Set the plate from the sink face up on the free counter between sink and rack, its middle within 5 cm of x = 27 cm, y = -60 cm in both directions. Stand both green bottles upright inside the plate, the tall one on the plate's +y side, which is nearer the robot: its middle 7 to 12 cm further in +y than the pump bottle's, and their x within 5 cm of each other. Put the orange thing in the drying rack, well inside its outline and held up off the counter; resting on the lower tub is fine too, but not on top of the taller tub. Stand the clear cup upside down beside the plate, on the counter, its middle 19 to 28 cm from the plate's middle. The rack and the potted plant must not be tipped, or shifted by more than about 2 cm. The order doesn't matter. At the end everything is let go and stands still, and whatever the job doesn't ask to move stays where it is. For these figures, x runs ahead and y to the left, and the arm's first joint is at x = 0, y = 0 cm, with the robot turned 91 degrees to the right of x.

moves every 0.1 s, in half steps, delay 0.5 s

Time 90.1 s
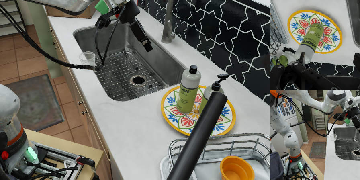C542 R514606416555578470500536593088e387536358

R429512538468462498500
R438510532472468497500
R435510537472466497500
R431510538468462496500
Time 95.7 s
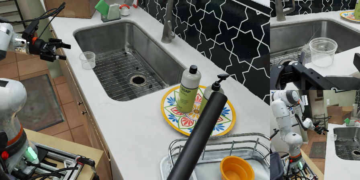C542 R427640466598520499499501400088e380538388

R500504502
hold
hold
hold
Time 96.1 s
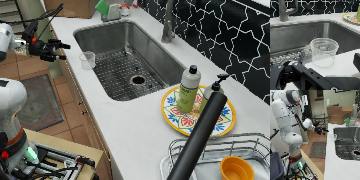C542 R427640466598518502502500400088e379538388

hold
R525516498
R550534498
R573548496
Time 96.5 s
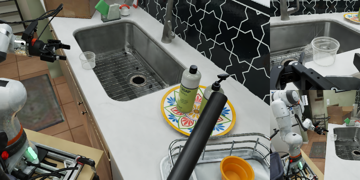C542 R427641467598519503503500400088e379538388

R588556495
R590552496
R589544500
R570532501
R553524501
R534516503
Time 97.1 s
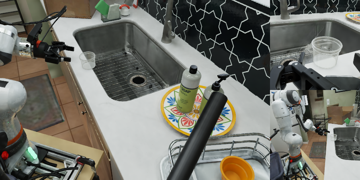C542 R433644467598519504505499400088e381538390

R522512503
R516510504
R512508503
R512508503
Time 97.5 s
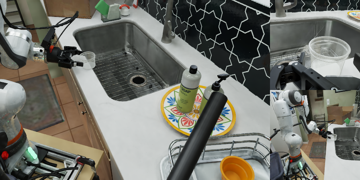C542 R444649466598519504504498400088e384539394

R510508502
R510508502
R510508502
R510506502506502501460
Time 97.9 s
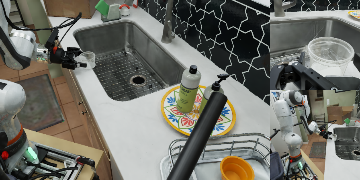C542 R448650466598519504504498400088e385539395

R508506502504502501460
R505504503502502500460
R503502505502502500460
R501502504502500500460
R500502502500500500460
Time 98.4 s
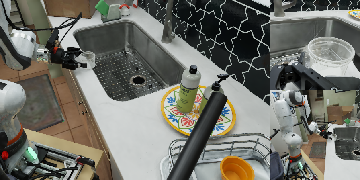C542 R448651466598519504504499400086e385539395

R500502502500500500460
hold
hold
hold
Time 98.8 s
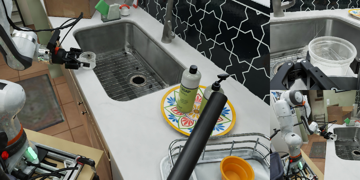C542 R449651466598519503503500400068e386540396

hold
R501462496500504500490
R505422495500508500490
R513388491498522500490
R519362480498536501490
R514388479498530501490
R507426481498520501490
R501462480496512501490
R498480477494508500490
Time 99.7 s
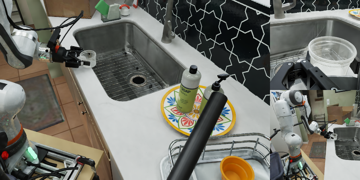C542 R450648468598519502502501400068e385539395

R496482476494506500490
R495482478494506499490
R494482482494504499490
R494484490
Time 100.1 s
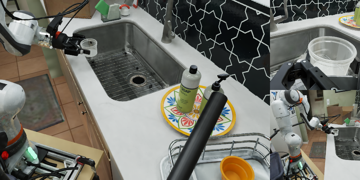C542 R453635468598520492491503400068e385538389

R493488494
R492494498
R494498499
R497502497
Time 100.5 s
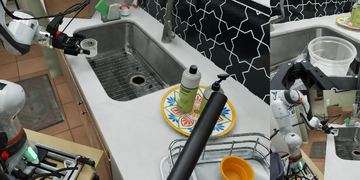C542 R453634466597520488488501401068e385537388

R499504498
R501504496
hold
hold
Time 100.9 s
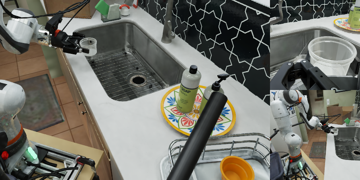C542 R453632466597520487487500401068e384537387

hold
hold
hold
R508494492517506492490
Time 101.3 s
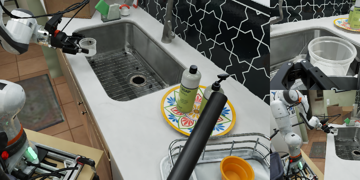C542 R452633465597520487487499401068e384537387

R513490481529512485490
R519488472538518479490
R522490469541520475490
R524492469543522476490
R526496471544522474490
R528498472543522476490
R528500472543524476490
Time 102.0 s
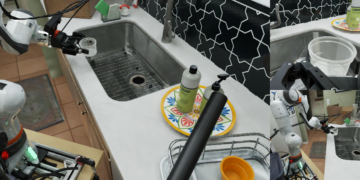C542 R453631463597517485484508402068e384537387

R530500472543524476490
R530500472545526476490
R529500474545526476490
R529500476545528476490
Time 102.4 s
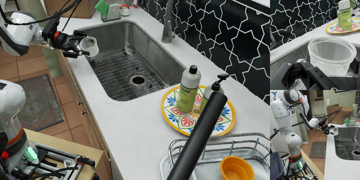C542 R456628457597508478477531408068e385537388

R531500477545528476490
R531500477545528476490
R531500477545528476490
R529500474546526474490
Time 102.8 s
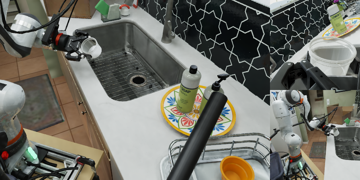C542 R458626452596502471474551418068e385538390

R529500474546526474490
R529500474546526474490
R529500474545528476490
R529500474545528476490
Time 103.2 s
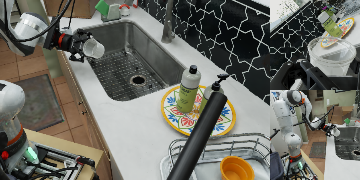C542 R462624446591498458473574438068e387539393

R529498474545528476490
R529498474544528474490
R530498472544528472490
R530500470542528471490
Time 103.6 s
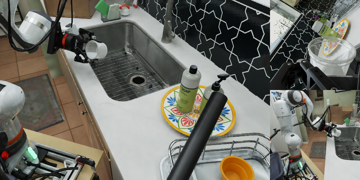C542 R465622441586498448478589460068e388539394

R533500467539526469490
R535502466537526466490
R536504462534528463490
R536506462533528461490
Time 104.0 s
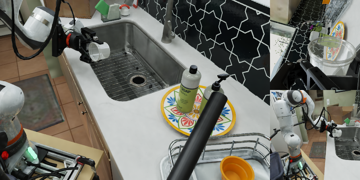C542 R468620435579501438486598483068e390539394

R539508460527528457490
R541510461525528457490
R543512459521528456490
R543512459520528453490
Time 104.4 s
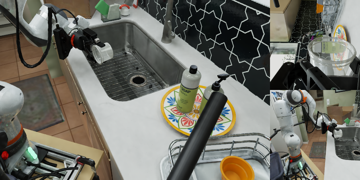C542 R472619429572502430501600504068e391539394

R543512459520530453490
R543512459520530453490
R543512461520530453490
R543512461520530453490
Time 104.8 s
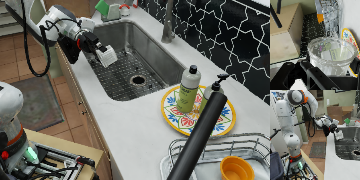C542 R477618422563499422523596518068e394540396

R543512459518528453490
R543512459518528453490
R543512459518528453490
R543510459518530453490
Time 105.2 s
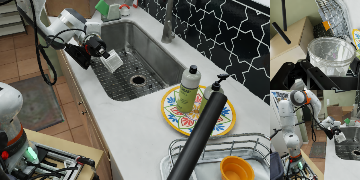C542 R482619414552495415547585524068e398542400

R543510459518530453490
R544510457518530453490
R544512457518530453490
R544512457518528453490
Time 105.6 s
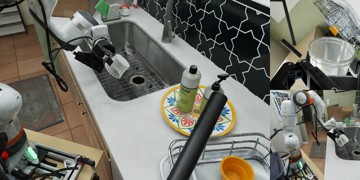C542 R486619407542494409565571525068e402544402

R543524461518528453490
R540536465519526451490
R533566475514524454490
R525592484511520457490
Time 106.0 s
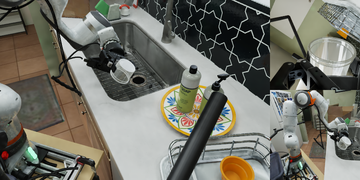C542 R492619399527496404585549521068e407546404

R521600491505516464490
R517606496503514470490
R518600501502510476490
R518588501503508480490
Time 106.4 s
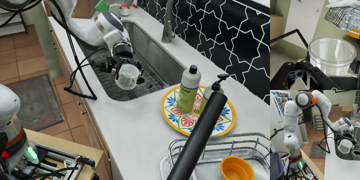C542 R495620391513500401596525513068e411548406

R520576501501506486490
R520566501502506492490
R522558502503504495490
R522548502
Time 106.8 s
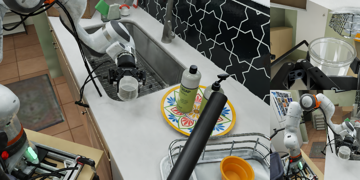C542 R495632389506502400600508506068e416553410

R521542499
R519540499
R519536499
R519536499
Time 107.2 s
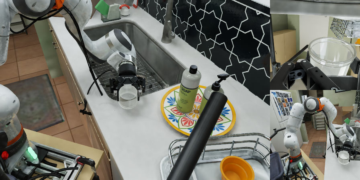C542 R495641389504501400600502504068e419558415

R519536499
R519534499
R519534499
R517532498e509526521
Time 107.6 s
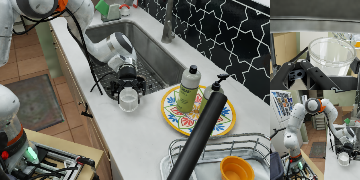C542 R495645389504501400600501504068e420560416

R517530498e509524521
R517524498
R518520501
R518518502
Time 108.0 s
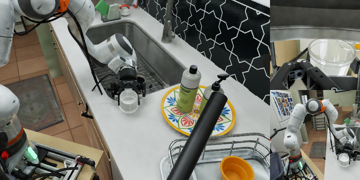C542 R495647389504501400600501504068e421561417

R518518502
R514516501
R510512501
R506506501
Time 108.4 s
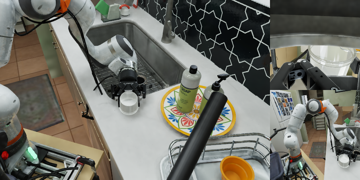C542 R495648389503502400600501503068e421562418

hold
hold
R498502501500500502520
R498502501500500502520
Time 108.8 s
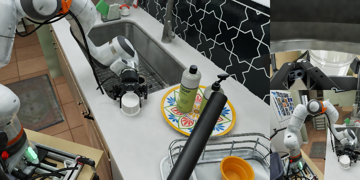C542 R497650389503503400600500503068e422563419

R498502501500500502520
R498500500500500502512
hold
hold
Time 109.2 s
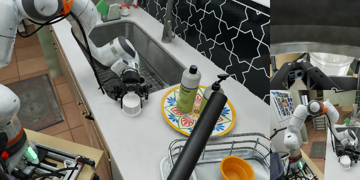C542 R498650389503502400600499503068e422564420

hold
hold
hold
hold
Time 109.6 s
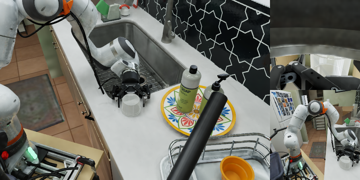C542 R497651389503502400600500503088e422565420

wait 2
R499486527
R498474555
R497474553
R493456562
R490440564
R491410551
R493384537
R492366523
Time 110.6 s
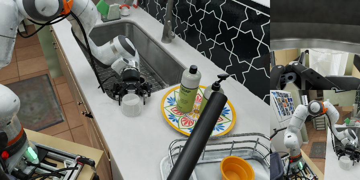C542 R498650392503503400600500503088e422565421

R497354512
R499350506
R499352504
R497396503
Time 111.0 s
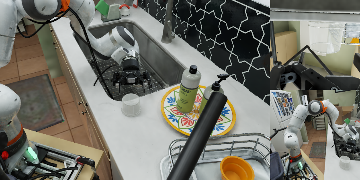C542 R498641401503502400600500503088e420564421

R498438501
R498472501494496500500
R500486500492498500500
R500490500490498499500
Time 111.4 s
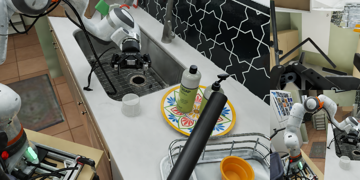C542 R497624404501503400600501502088e416558417

R500490500490498498500
R500494500492498498500
hold
hold
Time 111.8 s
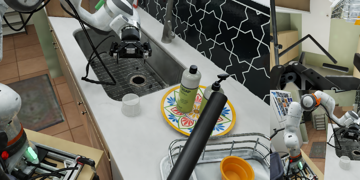C542 R497612404502506400600501502088e413554413

hold
hold
hold
hold
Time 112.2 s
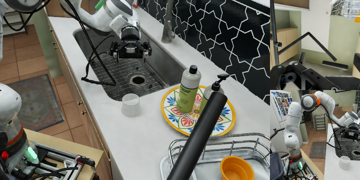C542 R497611404502503400600500502088e413554413

hold
hold
hold
hold
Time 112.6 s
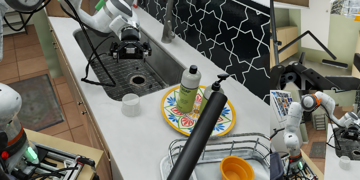C542 R497611404503502400600500503088e413554414

hold
hold
hold
hold
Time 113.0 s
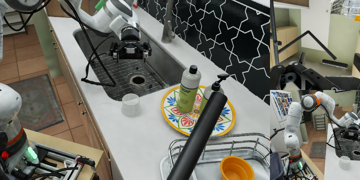C542 R497610404502502400600500502088e413554414

hold
hold
hold
hold
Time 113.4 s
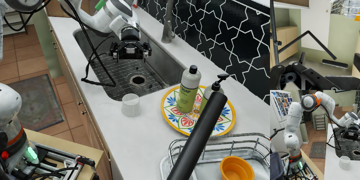C542 R497610404502502400600500502088e413554414

done
